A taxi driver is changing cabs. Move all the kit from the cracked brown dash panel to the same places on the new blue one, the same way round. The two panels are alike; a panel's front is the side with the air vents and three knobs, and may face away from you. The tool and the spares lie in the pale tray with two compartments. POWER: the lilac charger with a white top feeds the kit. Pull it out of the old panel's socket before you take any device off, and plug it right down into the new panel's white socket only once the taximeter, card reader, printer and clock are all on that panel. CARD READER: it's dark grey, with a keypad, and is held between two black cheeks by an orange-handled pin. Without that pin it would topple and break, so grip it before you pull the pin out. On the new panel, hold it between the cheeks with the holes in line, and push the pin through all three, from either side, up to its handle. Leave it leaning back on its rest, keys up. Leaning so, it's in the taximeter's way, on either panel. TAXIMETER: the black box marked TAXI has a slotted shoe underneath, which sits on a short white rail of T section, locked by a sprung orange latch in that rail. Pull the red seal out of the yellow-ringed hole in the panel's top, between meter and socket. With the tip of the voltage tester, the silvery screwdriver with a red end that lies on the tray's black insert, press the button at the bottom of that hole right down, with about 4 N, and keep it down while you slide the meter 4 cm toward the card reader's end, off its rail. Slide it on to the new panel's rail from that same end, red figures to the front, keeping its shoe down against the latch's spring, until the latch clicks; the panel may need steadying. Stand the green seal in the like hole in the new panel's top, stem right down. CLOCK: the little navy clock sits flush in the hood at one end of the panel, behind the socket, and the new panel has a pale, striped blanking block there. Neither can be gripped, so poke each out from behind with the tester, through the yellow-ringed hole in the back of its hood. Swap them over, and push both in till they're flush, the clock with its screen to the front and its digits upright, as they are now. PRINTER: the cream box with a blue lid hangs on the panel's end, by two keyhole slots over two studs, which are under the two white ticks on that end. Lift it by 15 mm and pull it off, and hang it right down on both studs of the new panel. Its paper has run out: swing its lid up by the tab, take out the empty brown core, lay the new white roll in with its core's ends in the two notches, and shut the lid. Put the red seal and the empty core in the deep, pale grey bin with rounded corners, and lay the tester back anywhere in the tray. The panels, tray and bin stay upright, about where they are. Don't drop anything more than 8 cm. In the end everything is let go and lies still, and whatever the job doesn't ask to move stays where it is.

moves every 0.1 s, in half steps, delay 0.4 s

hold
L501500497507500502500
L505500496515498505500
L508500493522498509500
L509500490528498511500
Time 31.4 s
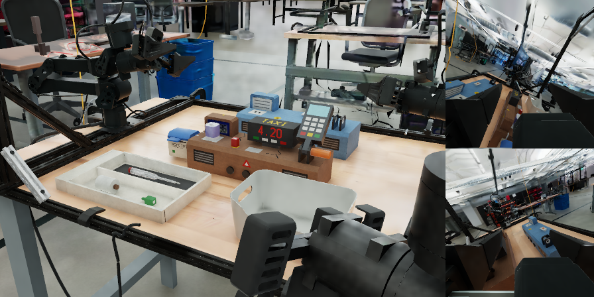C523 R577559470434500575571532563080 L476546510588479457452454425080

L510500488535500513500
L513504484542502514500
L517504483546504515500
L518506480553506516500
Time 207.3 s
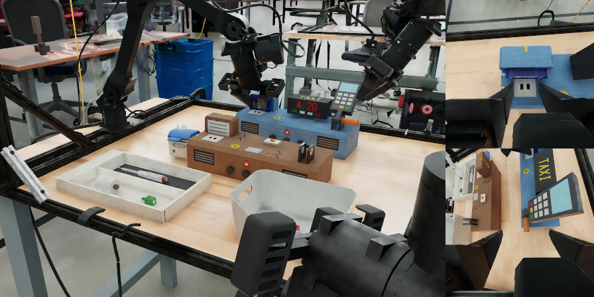C523 R582571491446584508553526581079 L523588532528586542583499445038

L502500506
L505500509
L509500512
L509500512
L509500512
L509502512
L509500512
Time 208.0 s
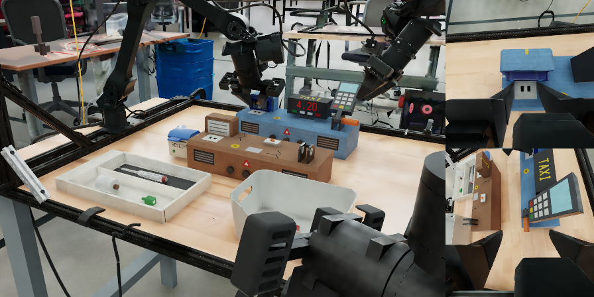C523 R582571491446584508553526581079 L524588533528586542584499445037

L509500512
L507500506
hold
L498490494
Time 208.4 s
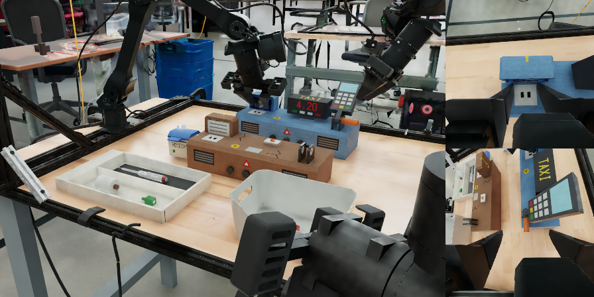C523 R582571491446584508553526581079 L525588536528586542583499445037

L491482488
L494482489
L495482491500500500540
L494478489500500500540
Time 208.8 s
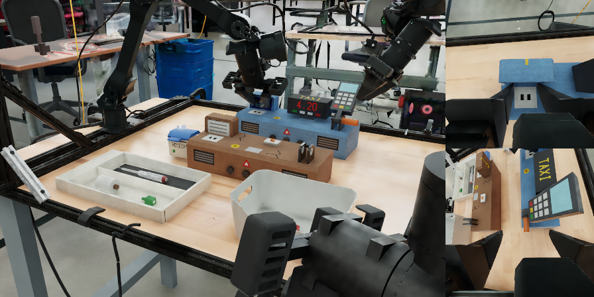C523 R582571491446584508553526581079 L526588536528587541583500445037

L491474488500500500530
L493474488500500500511
L496486495
L499494498
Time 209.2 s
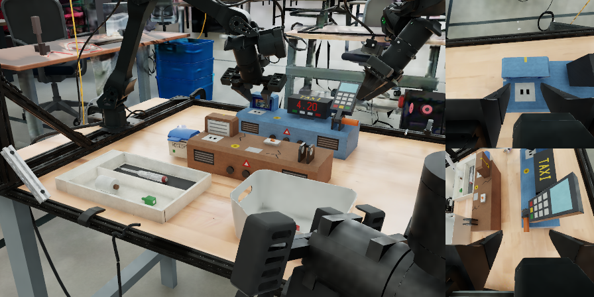C523 R582571491446584508553526581079 L524585534528587542583500444059

hold
hold
hold
L503496484499506498500
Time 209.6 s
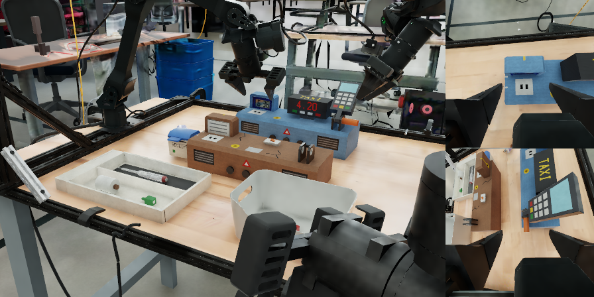C523 R582571491446584508553526581079 L523581532528587542583500444079

L505484438497522497500
L502470380493542498500
L492456332490560497500
L472448307489570498500
L452446304489572498500
L438448325490566497500
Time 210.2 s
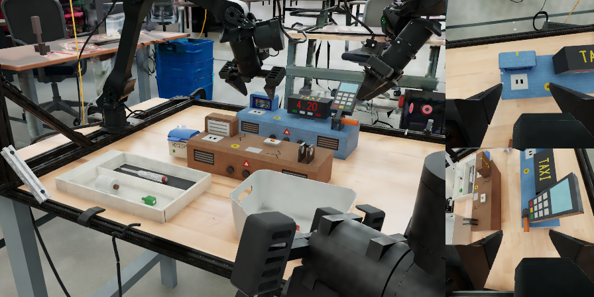C523 R582571491446584508553526581079 L524579525533587538577498437079

L438458365492554497500
L456474416496534500500
L483488466498514501500
L498498494
